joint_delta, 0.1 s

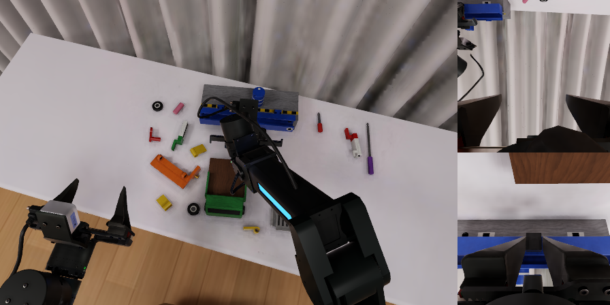R joints 34 139 91 -1 20 21, 509 31 54, 69 8 -72, -10 99 0, 20. L joints -1 4 0 0 -2 0, 249 258 244, 99 3 -10, -3 100 -1, 84. Camera 149 6 763, 38 7 -92, 20 -98 0

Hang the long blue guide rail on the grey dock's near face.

R500513499506498501480
